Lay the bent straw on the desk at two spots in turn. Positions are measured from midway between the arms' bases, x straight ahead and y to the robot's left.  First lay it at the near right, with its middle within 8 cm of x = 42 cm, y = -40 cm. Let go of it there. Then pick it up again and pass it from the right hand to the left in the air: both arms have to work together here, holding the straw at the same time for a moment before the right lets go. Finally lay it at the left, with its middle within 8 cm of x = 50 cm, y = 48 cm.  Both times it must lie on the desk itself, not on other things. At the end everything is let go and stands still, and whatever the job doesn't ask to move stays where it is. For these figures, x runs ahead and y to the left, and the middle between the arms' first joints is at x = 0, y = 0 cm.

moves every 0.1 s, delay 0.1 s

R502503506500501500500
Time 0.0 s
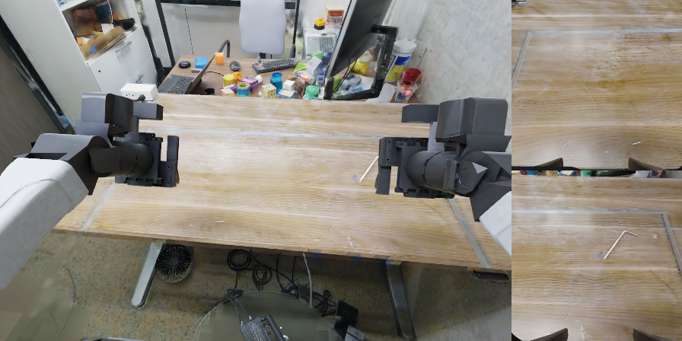C546 R571607334509566575599499489074 L444611347509571570599499488073

R504507511500503500500
R508513522499505501495
R511520530498507502495
R514525536498510502494
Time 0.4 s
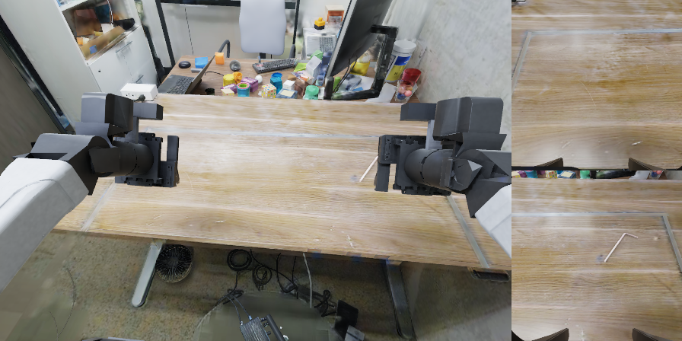C546 R572609339510566574599500488066 L444611347509571570599499488073

R516524537499511502500
R518521538501512501495
R519519540502513501500
R520519540502513501495
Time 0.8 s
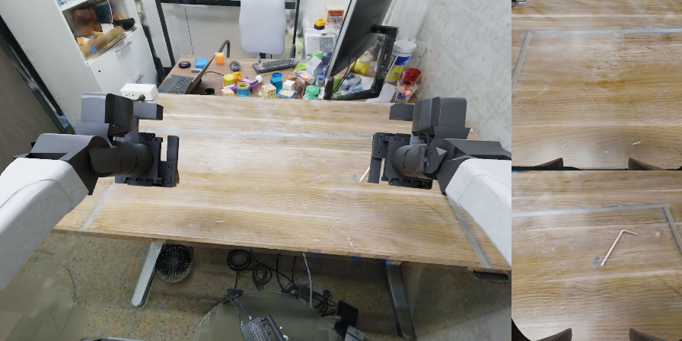C546 R575618350514568572598501479062 L444611347509571570599499488073

R520520540501513501500
R521521539501513501495
R520522538500513501500
R520523537500513501494
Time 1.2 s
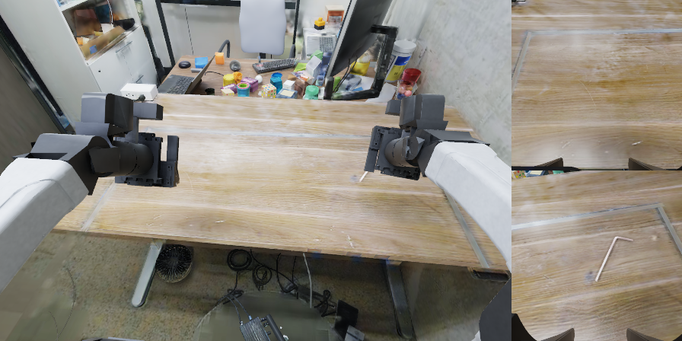C546 R579624362521568570595502469055 L444611347509571570599499488073

R520524537500513501500
R521526536499513501495
R521527535499513502500
R521527535499513502495
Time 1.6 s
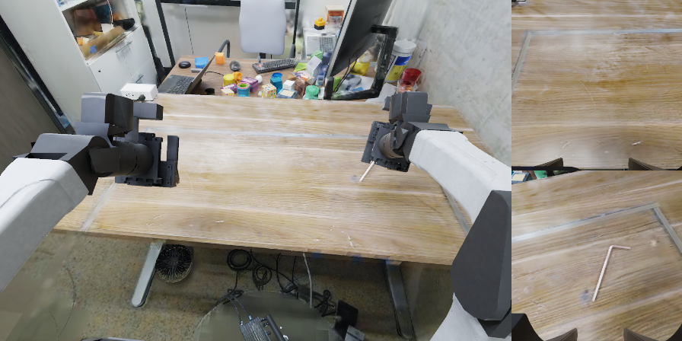C546 R583630374527569568592504460049 L444611347509571570599499488073

R521528533498513502500
R520529533498513501495
R519531531497513501500
R519534527495513502495
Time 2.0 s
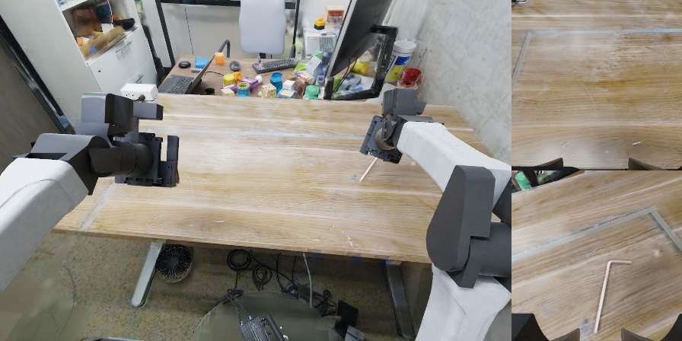C546 R587635388532567566587506451043 L444611347509571570599499488073

R518535523494512502500
R516532512493510502500
R515531506493509502500
R513529503493508501500
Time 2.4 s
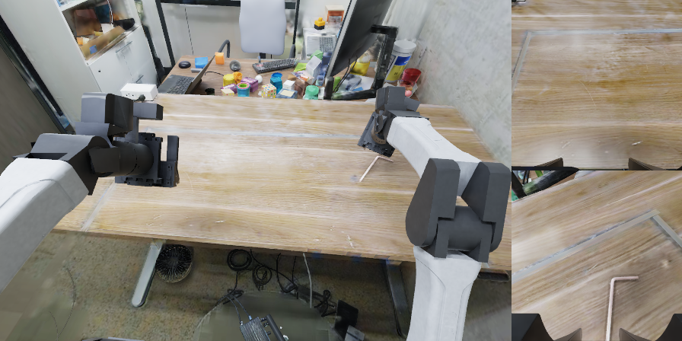C546 R590640397536568564583508445042 L444611347509571570599499488073

R513527504493508501500
R511528502493507501500
R510527498492506501500
R510527496492505501495
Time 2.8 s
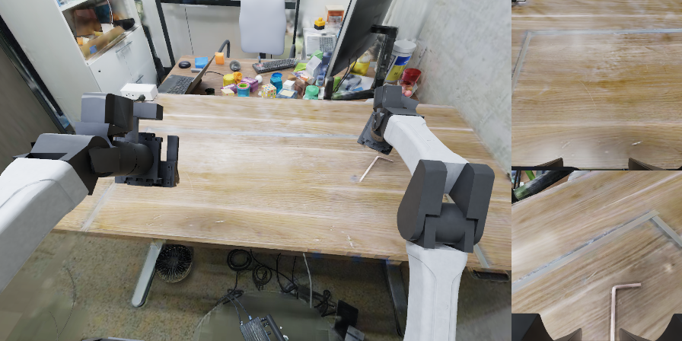C546 R592642402539568563580509441042 L444611347509571570599499488073

R509527496492505501495
R510527496493505501500
R510527496493505501500
R509527495492505501500
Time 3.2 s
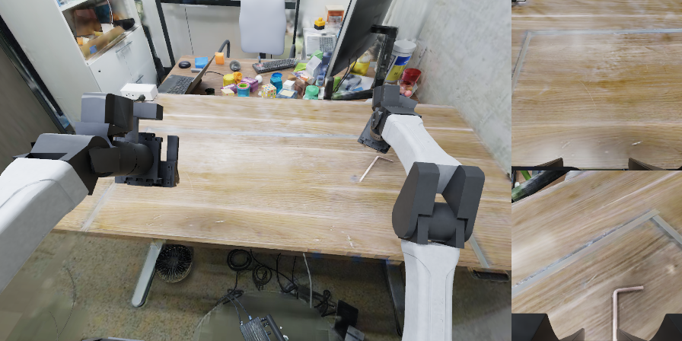C546 R593644404539568561579509439036 L444611347509571570599499488073

R509525494493504500500
R508524492493504500500
R507523489493503500500
R507523489493503501500
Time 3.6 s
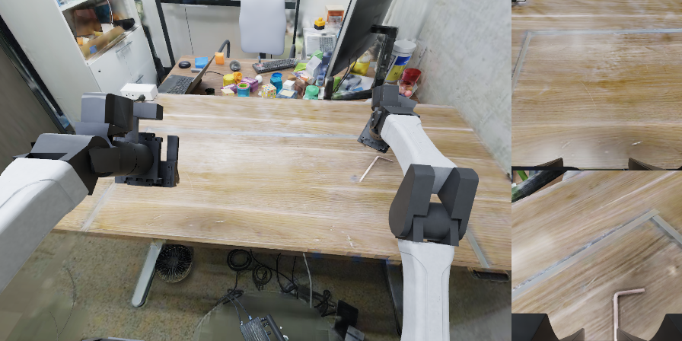C546 R593644405540568561578509438036 L444611347509571570599499488073

R506523490493503501500
R506523490493503500500
R506522491493502500500
R504517493495501500500
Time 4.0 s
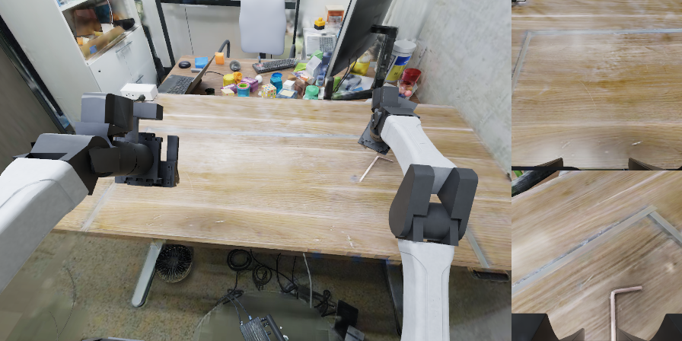C546 R594647404541571558577507437036 L444611347509571570599499488073

R502509496497501500500
hold
R499498501
R498498501
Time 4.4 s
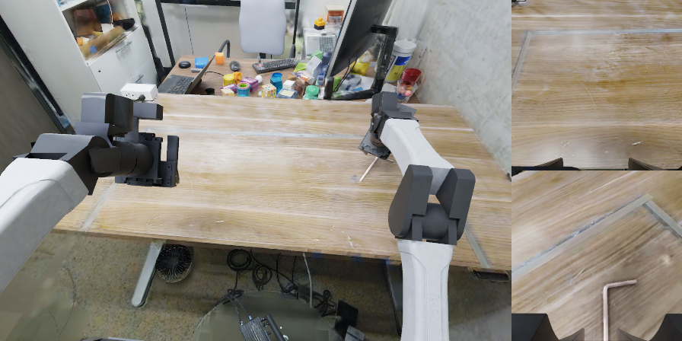C546 R595650402542572555576505435036 L444611347509571570599499488073

R498497502
R498498502
R498498502
R498498502
R499498502
R500498501
R500498501
R500503500500500500500
R500509499499500500500
R500515498497500501500
R500520497496500501500
R499524497496500501500
R499519497497500501500
R499514497497500500500
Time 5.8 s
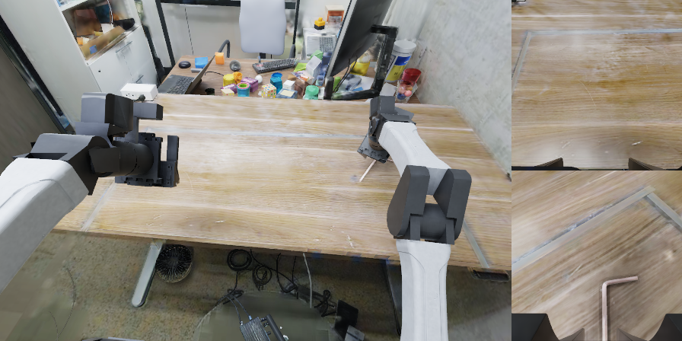C546 R595655401542574553576503435036 L444611347509571570599499488073

R499514497
R499516497
R500518497497500501500
R500518497497500501500
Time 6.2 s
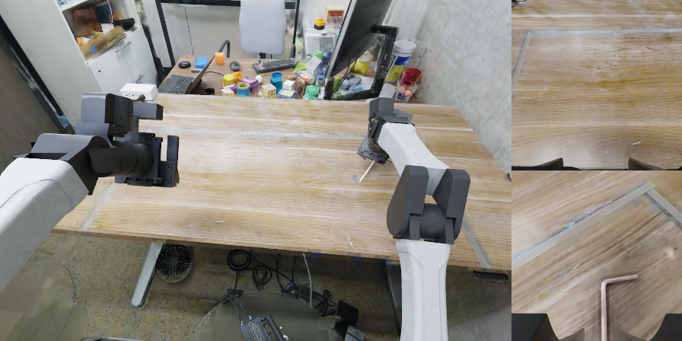C546 R595656401542575552576503435036 L444611347509571570599499488073

R500517497497500501500
R499512498498500500495
R499508499498500500495
R499507499499500500495
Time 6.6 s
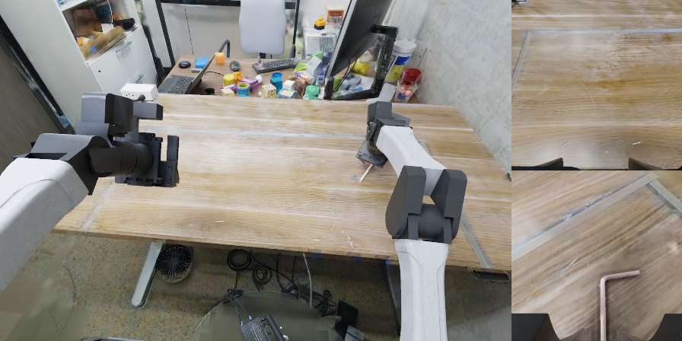C546 R595659401542576550576502435028 L444611347509571570599499488073

R500506499499500500495
R500505498499500500495
R500505498499500500495
R500505498499500500495
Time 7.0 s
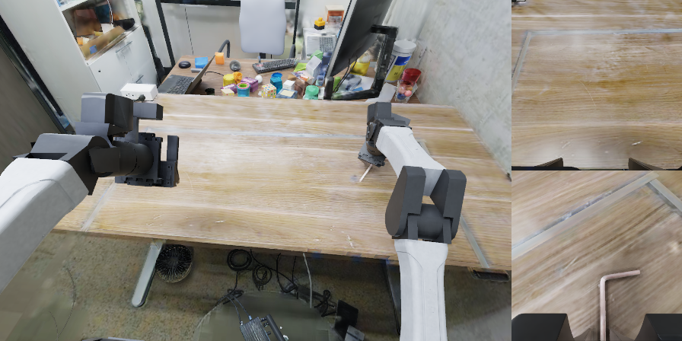C546 R595659401542576550576502435025 L444611347509571570599499488073

R500505499499500500495
R500504499499500500495
R500503499499500500495
R500502499500500500495
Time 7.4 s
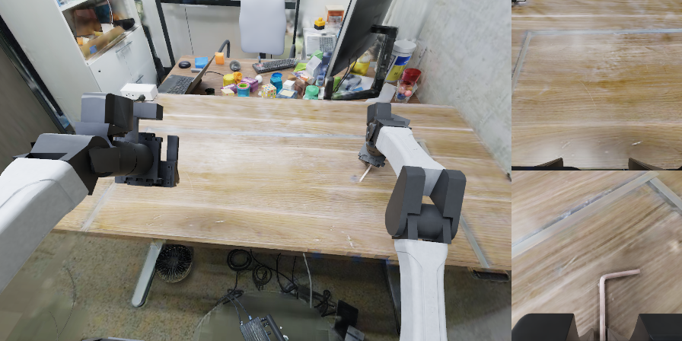C546 R595660400542576550576501435007 L444611347509571570599499488073

R500502499500500500495
R500502499499500500495
R498500499499499501496
hold
